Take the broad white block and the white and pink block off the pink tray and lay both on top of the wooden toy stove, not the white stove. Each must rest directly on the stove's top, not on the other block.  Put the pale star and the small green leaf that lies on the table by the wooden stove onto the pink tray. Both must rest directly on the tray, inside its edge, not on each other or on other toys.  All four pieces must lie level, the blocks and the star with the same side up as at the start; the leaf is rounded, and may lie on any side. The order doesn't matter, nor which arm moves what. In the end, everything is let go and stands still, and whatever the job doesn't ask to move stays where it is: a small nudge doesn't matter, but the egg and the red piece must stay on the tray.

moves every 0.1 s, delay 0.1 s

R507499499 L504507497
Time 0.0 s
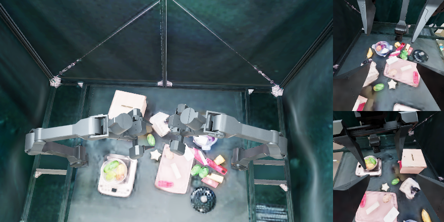C568 R497759333424563514519501598086 L485763332578562507510500400087

R514499497 L508514494500502501500
R528498495 L514529488503509505500
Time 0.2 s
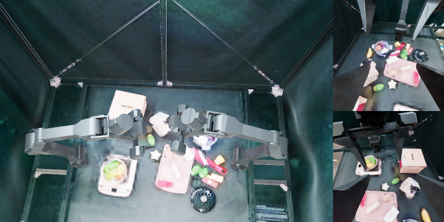C568 R499759332424564514519501598086 L486765331578562507509500400086

R537496493 L518537484505516508500
R551494490500500499500 L520542481508524512494
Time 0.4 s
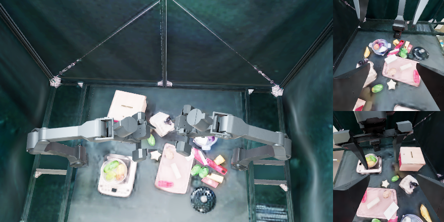C568 R505758331424564514519501598086 L489771329576565503502502400086

R561494488 L520542482509528514494
R565493488 L518540483510530515481
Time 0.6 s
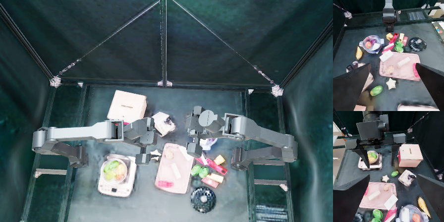C568 R516757329424564514519501598086 L493780325570572494484507401080

R563493488500500499500 L517539484510531515489
R553494490 L516537485510531515478
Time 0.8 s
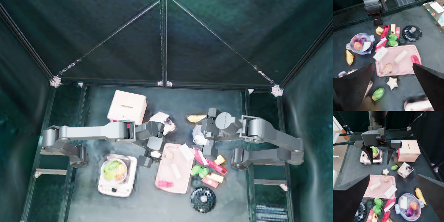C568 R529755327425564514519501598086 L497788322559579485463510408064

R545495491 L517537485509531515494
R532496494 L518537484509530515487
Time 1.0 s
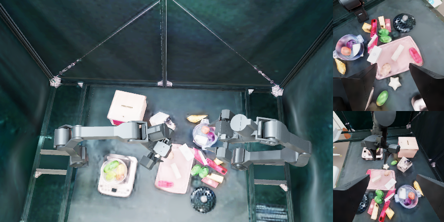C568 R539754325425564514519501598086 L500795319546586479443511419050

R523496496 L519538483510530515500
R511498499 L517539483509526513495
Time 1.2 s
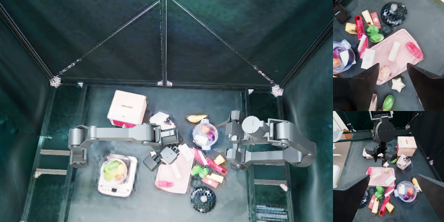C568 R546753323424563514519501598086 L504803315532592475426508433046

R504499499 L516540484507523511500
L511532489504515507500
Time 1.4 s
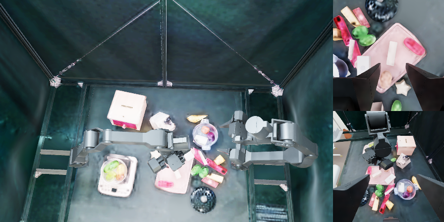C568 R548752323424563514519501598086 L507811311519595476414504448046

L506524493503509504500
L503511497501504501500
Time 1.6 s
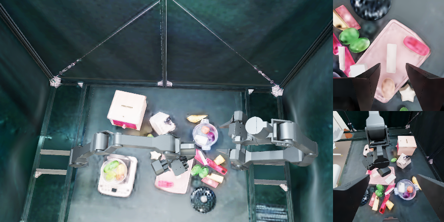C568 R548752323424563514519501598086 L509818309512597477410501457046

L502503500
hold
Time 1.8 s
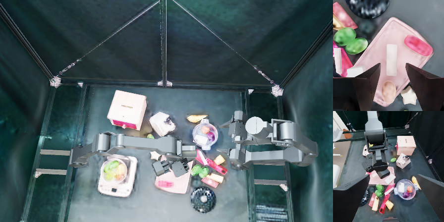C568 R548752323424563514520501598086 L509820309511597477409500458046

hold
hold
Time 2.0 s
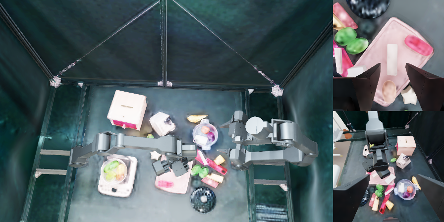C568 R548752323424563514519501598086 L509820309511597477409500458046

hold
L501509498
L502518496
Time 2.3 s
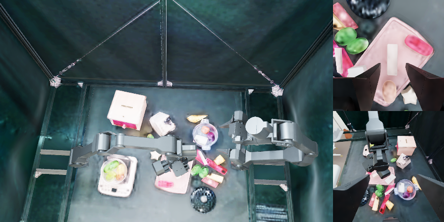C568 R548752323424563514519501598086 L509820309511597477409501458046

L503524495
L503525496
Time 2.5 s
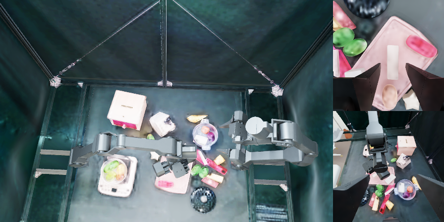C568 R548752323424563514519501598086 L510824308511597477409501459046

L502519497
L501512498
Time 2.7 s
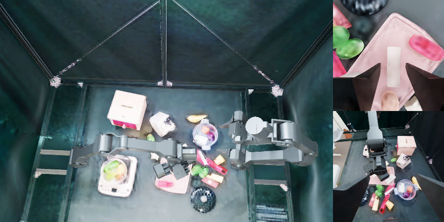C568 R548752323424563514519501598086 L510828307511597477409501459046

L500506499500501500464
L500502500500501500464
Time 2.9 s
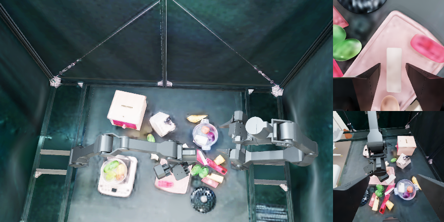C568 R548752323424563514519501598086 L510830307511597477409501459039

L500501500500500500479
L500501500500500500491
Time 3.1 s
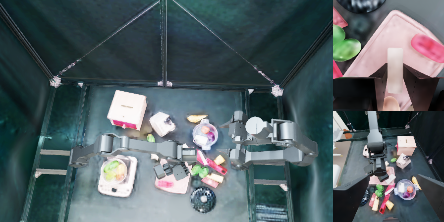C568 R548752323424563514519501598086 L510830307511597477409501459019

L500501500500500500492
L500500500500500500492
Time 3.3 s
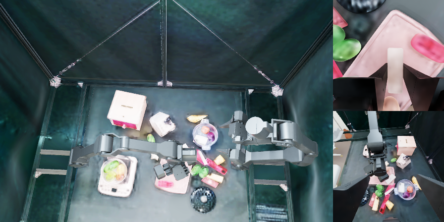C568 R548752323424563514519501598086 L510830307511597477409501459019

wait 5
L498492502
L498483504
L493466509500498500490
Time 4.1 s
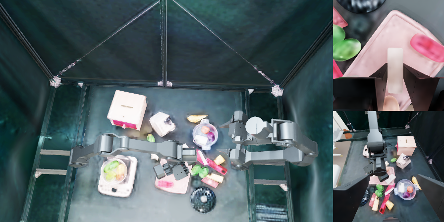C568 R548752323424563514519501598086 L510829307511597477409501459019

L488454513500497500490
L475451524500491500490
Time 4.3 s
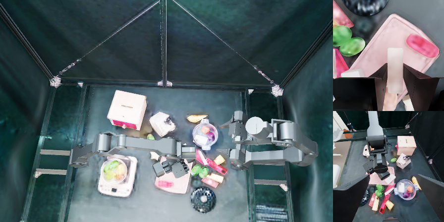C568 R548752323424563514519501598086 L508822309511597477409501458019

L466454532500487500490
L459468542500482500490
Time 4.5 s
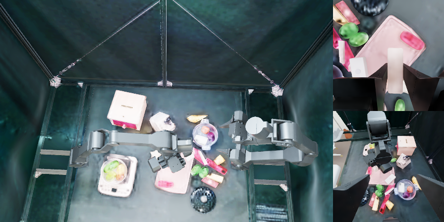C568 R548752323424563514519501598086 L503812314513597478412501452019

L456478548500480500490
L458486553500478500490
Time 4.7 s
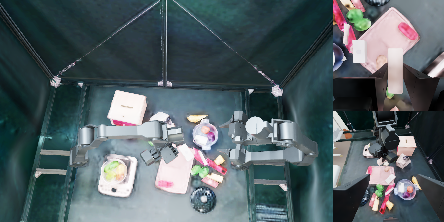C568 R548752323424563514519501598086 L495805323515597480419501442019

L462488555500477500490
L464491558500476500490
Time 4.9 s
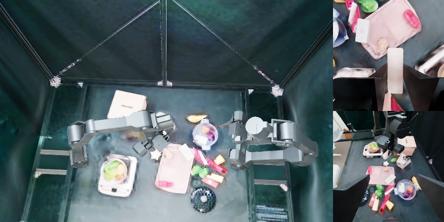C568 R548752323424563514519501598086 L487802334518597482429501430019

L465492559500476500490
L467494559500478500490
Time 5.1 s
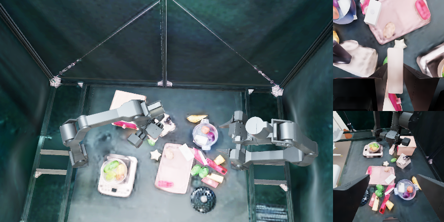C568 R548752323424563514519501598086 L480801346521597486442501419019

L467496559500479500490
L466498561500481500490
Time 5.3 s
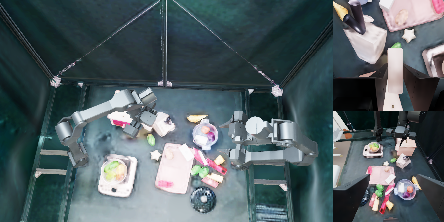C568 R548752323424563514519501598086 L473799358523597489455501411019

L466500561500483500490
L470505553500488500490
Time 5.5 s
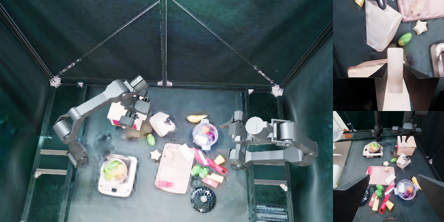C568 R548752323424563514519501598086 L467799370524597492468500405019

L475509545501492500490
L484512529500497500490
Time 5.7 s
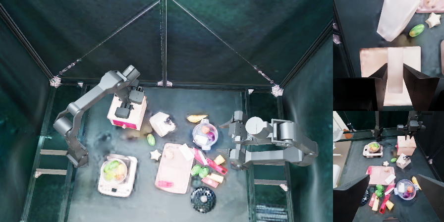C568 R548752323424563514519501598086 L461801381525597494475500403019

L490513519
L497511508
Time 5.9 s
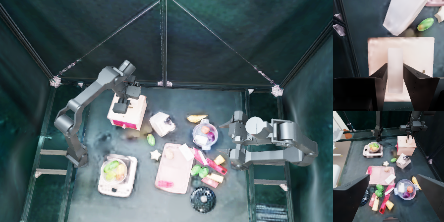C568 R548752323424563514519501598086 L458803386525597495477500403019

L498509504
L500504501
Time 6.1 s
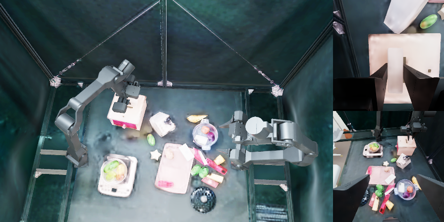C568 R548752323424563514519501598086 L457805387525597494476500403019

hold
hold
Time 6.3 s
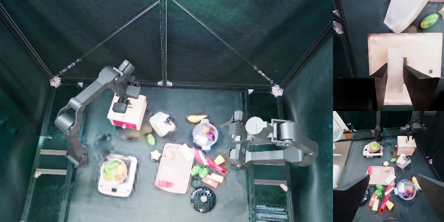C568 R548752323424563514519501598086 L457806387525597494476500403019

hold
L500500501501500500518
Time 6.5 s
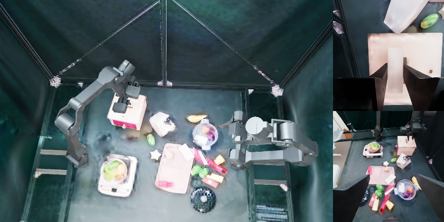C568 R548752323424563514519501598086 L457806387525597494476500403019

L500500500501500500518
L500500500500500500514
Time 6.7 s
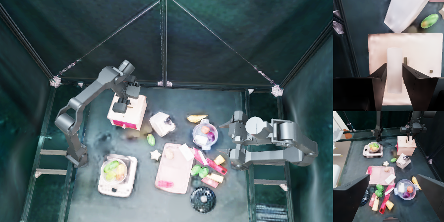C568 R548752323424563514519501598086 L457806388525597495476501403031

hold
L499491500
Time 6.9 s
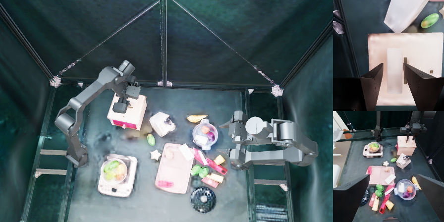C568 R548752323424563514519501598086 L457806387525597494476501403036

L497485499
L498475495
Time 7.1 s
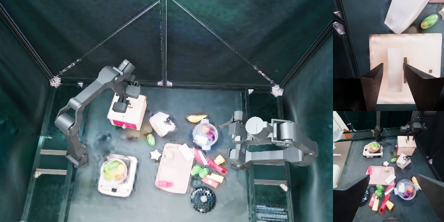C568 R548752323424563514519501598086 L457804388525597495477501403036

L499468490
L507473480
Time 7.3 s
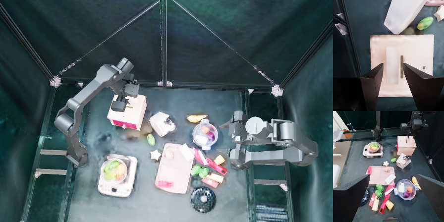C568 R548752323424563514519501598086 L456799386525597494476500403036

L513482471
L521498459500499498506
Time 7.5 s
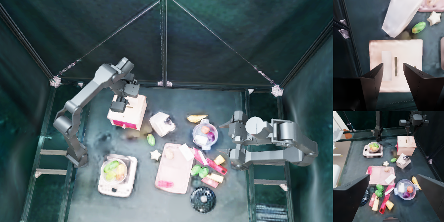C568 R548752323424563514519501598086 L458794382525597495476501403036

L525509451501499497506
L526518446501499497519
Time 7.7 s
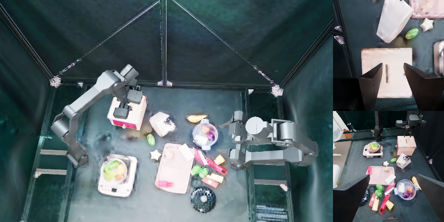C568 R548752323424563514519501598086 L463794373526596495477502403041

L524522445501499497515
L521526444501499497520
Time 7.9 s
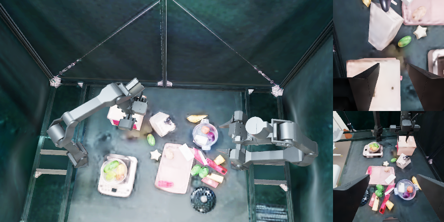C568 R548752323424563514519501598086 L468798362528596496477503403055

L519528444501499497510
L519531447501498497508
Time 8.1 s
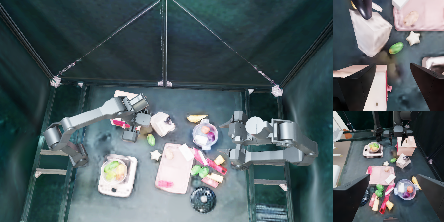C568 R548752323424563514519501598086 L472803351530595498478505403068

L520534449501499497500
L519533458
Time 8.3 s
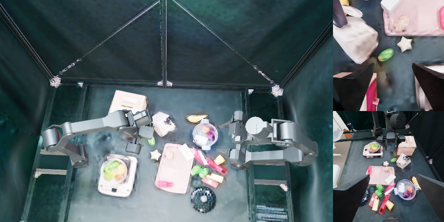C568 R548752323424563514519501598086 L475809340532595499479506403070

L518531467500499498500
L513525482
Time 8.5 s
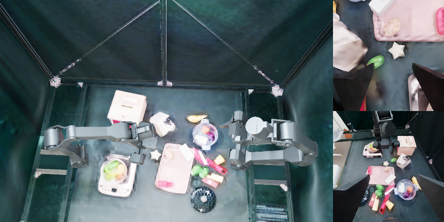C568 R548752323424563514519501598086 L479816332533594500479507403070

L509520490
L504510498
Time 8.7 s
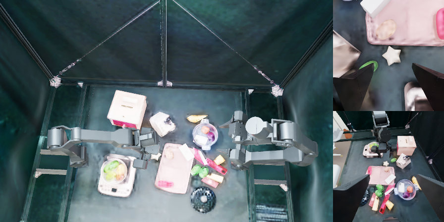C568 R548752323424563514519501598086 L481820329534594500480507402070

L501503499
hold
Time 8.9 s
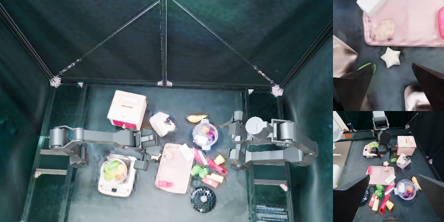C568 R548752323424563514519501598086 L482822328534594500479507402070

hold
L502506501
L504512501
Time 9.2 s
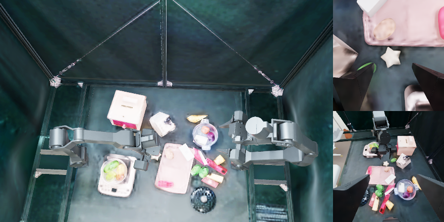C568 R548752323424563514519501598086 L482823328534594500480507402070

L505520501
L506524501
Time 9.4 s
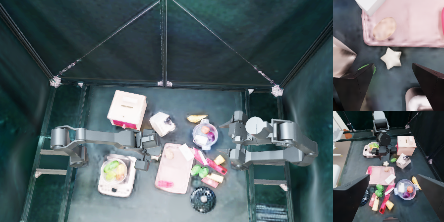C568 R548752323424563514519501598086 L483825328534594500480507402070

L506521500
L505515500
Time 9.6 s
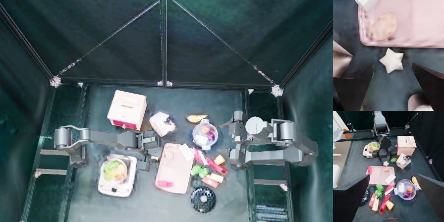C568 R548752323424563514519501598086 L484830328534594500480507402070

L503510500
L501508500
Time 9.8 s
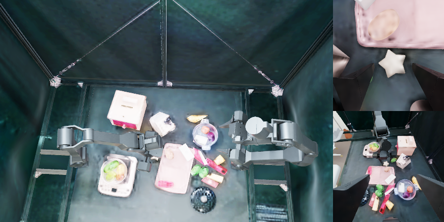C568 R548752323424563514519501598086 L485832328534594500480507402070

L500504500501500500468
L500502500501500500468
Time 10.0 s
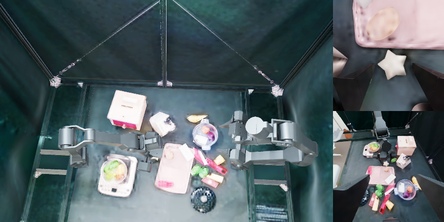C568 R548752323424563514519501598086 L485834328534594500480508402064

L500501500500500500481
L500500500500500500492
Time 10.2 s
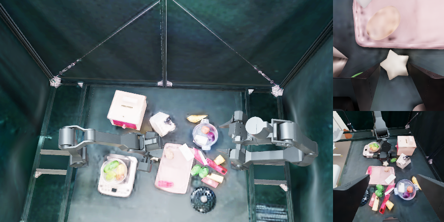C568 R548752323424563514519501598086 L485834329534594501480509402047

L499500500500500500492
L500500500500500500492
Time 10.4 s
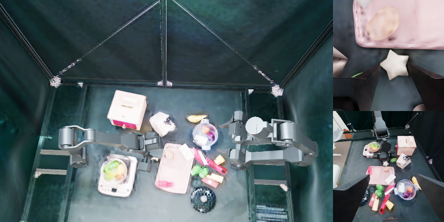C568 R548752323424563514519501598086 L485834329534594501480508402047

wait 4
L500493497500501500490
L500485494500503500490
L506477483500510500490
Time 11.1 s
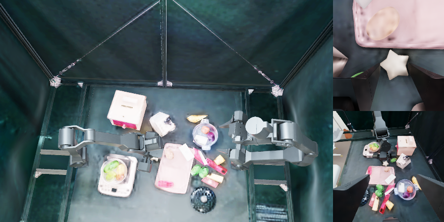C568 R548752323424563514519501598086 L485832328534594501479508403047

L513473474500517499490
L524478467500525499490
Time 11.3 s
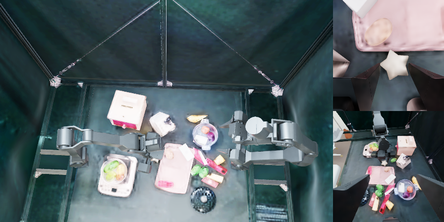C568 R548752323424563514519501598086 L487828324534594498472508404047

L531487465501529500490
L532501474501525500490
